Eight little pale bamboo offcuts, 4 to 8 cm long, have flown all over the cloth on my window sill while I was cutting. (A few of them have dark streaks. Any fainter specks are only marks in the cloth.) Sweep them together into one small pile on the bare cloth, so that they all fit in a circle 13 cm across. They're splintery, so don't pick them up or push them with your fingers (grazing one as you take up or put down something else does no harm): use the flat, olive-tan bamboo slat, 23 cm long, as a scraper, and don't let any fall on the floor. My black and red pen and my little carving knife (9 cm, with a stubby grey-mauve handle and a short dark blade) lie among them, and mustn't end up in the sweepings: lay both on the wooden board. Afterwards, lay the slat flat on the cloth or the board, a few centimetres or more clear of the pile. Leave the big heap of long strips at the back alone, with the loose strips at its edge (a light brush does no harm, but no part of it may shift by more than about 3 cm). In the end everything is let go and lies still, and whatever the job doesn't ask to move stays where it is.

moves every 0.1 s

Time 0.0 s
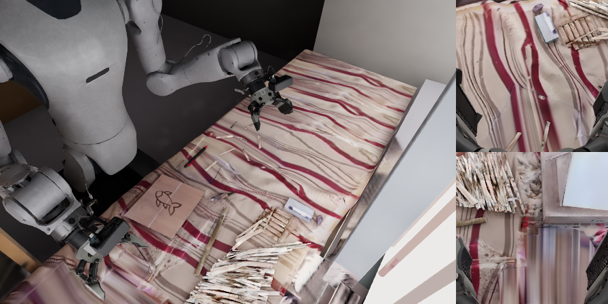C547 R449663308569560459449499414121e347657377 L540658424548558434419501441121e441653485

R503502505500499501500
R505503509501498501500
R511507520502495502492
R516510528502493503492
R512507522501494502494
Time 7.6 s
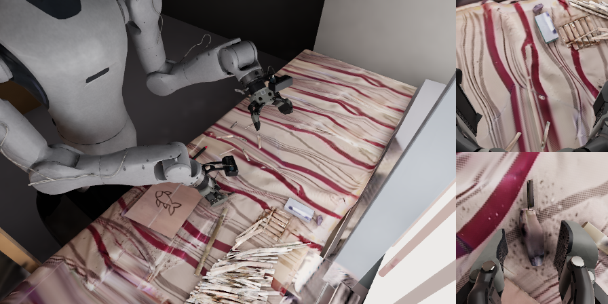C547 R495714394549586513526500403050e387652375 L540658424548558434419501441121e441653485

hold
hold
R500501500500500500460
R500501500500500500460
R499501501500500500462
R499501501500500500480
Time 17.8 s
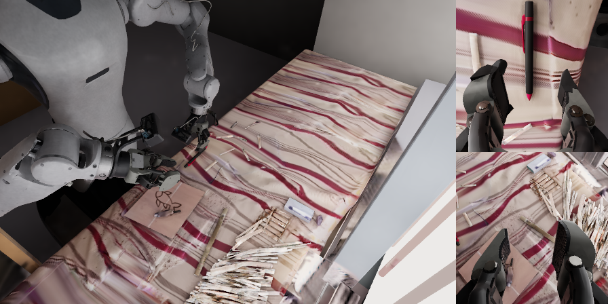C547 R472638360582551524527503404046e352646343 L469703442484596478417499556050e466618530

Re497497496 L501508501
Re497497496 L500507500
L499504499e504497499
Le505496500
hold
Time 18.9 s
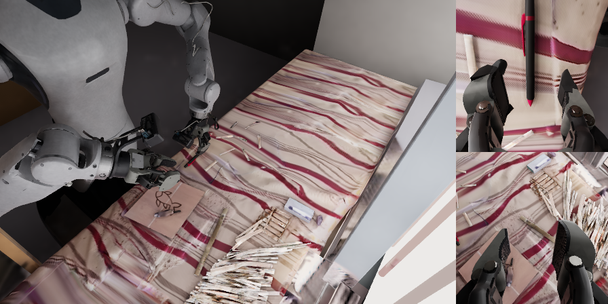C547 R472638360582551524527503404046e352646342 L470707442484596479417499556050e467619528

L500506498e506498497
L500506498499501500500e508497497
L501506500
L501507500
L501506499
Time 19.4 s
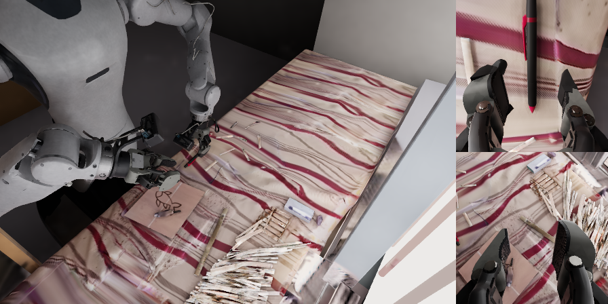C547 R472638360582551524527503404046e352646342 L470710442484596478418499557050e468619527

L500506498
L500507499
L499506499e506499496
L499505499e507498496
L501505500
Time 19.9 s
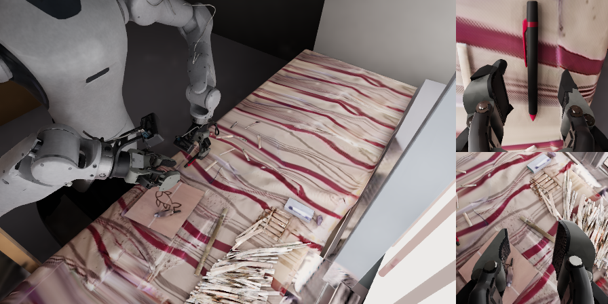C547 R472638360582551524527503404046e352646342 L470712441484596478418499557050e469620526

L500505500
L500505499
L499505499
L499505499
L499506500e505499497
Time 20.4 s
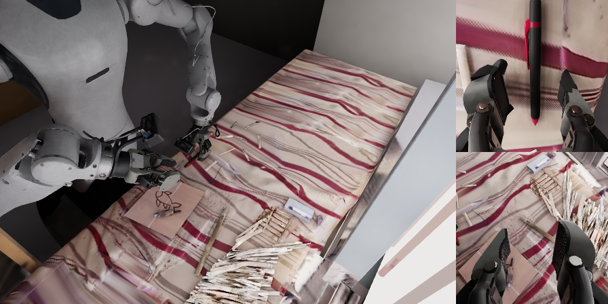C547 R472638360582551524527503404046e352646342 L470714441484596478418500557049e469621526

L500500500
L500500500
hold
hold
L500498499
L500498499
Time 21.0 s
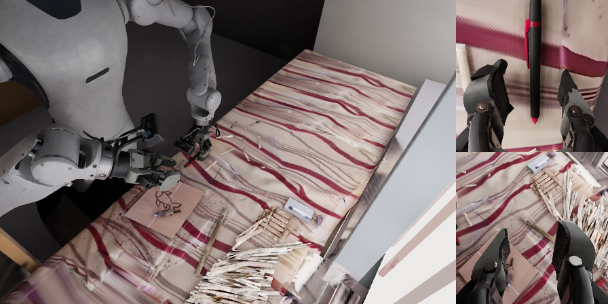C547 R472638360582551524527503404046e352646342 L470714441484596478418499557049e469621526

L500498499499500499460
L501499500499500499460
L500500501500500500462
L500500501500500500481
L500500501500500500491
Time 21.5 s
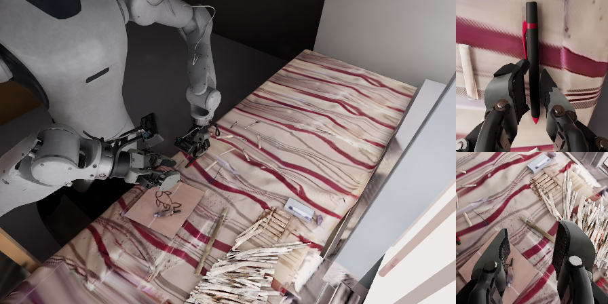C547 R472638360582551524527503404046e352646342 L471713440485596477418500557010e469620526

L500500500500500500491
L500500500500500500491
L500494500
L500488500
L500481500
L500477500e511483504
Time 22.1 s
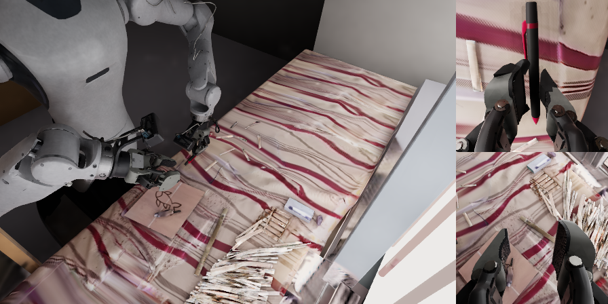C547 R472638360582551524527503404046e352646342 L470708441484596477418500557010e470618527

L500480500e510484502
L501485500
L500493500
L502497499
hold
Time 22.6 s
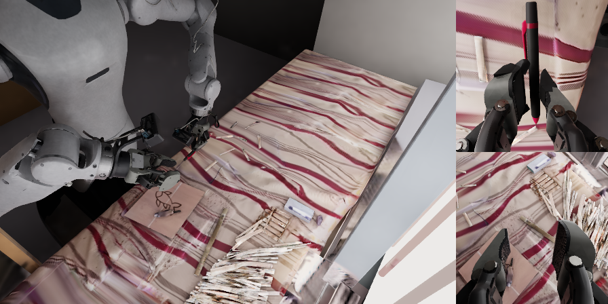C547 R472638360582551524527503404046e352646342 L470703441484596477418500557010e473614527

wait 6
L496500495
L493500490
L484500478
L480500470
L481499473
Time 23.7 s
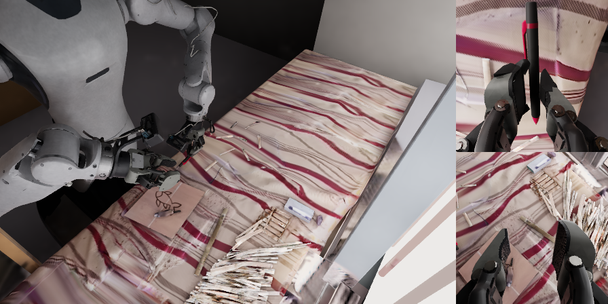C547 R472638360582551524527503404046e352646342 L467703434485597478418500557010e471621523

L482499473
L480500471
L476500466
L483500477
L484500477500500501491
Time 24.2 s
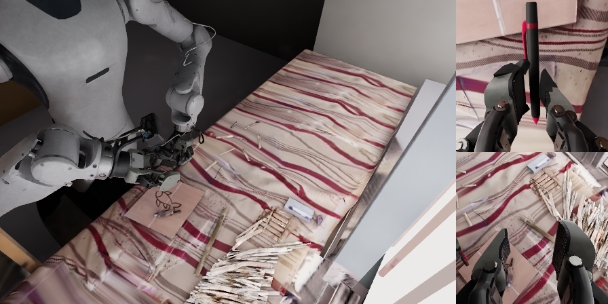C547 R472638360582551524527503404046e352646342 L457703420485596478418500557010e468634512

L483501473
L477500466e501518467
L484500477e506508476
L485500478
L482501473
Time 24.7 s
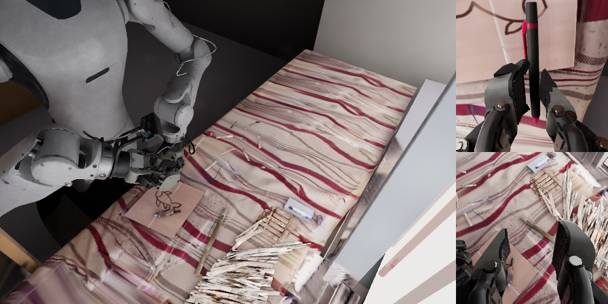C547 R472638360582551524527503404046e352646342 L450703407485596478417500556010e468640499

L478500469
L484500478500500500491e506504474
L488505484e510499480
L491508486
L491509488
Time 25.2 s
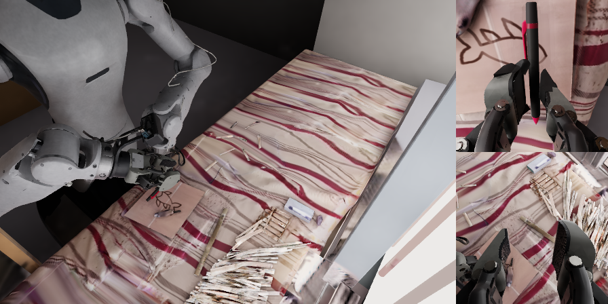C547 R472638360582551524527503404046e352646342 L443705398485596478417500556010e469643488

L492507489
L493506492e507497488
L494504494e511495490
L498505497
L499508499
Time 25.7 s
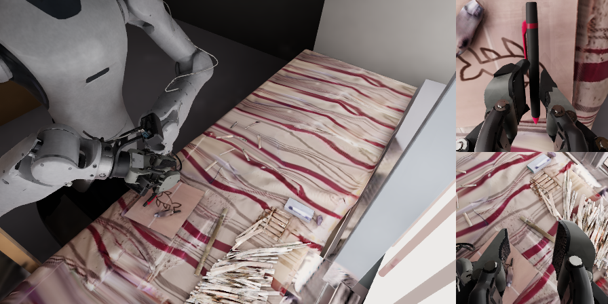C547 R472638360582551524527503404046e352646342 L441708395485596478417500556010e471643484

L499508499
L498508499e506497496
L497505500e508495496
L500503501501500500531
L500501500500500500531
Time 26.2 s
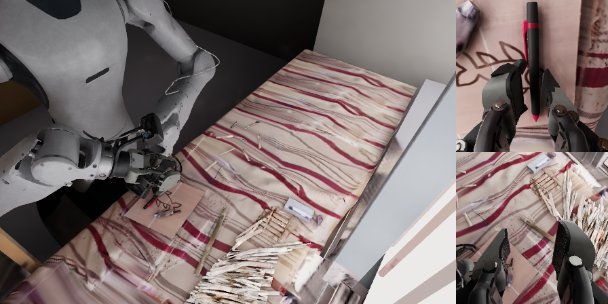C547 R472638360582551524527503404046e352646342 L441710394485596478417499556024e472642483

L500501500500500500525
L499500500500500500507
hold
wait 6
L500496500
L500491500
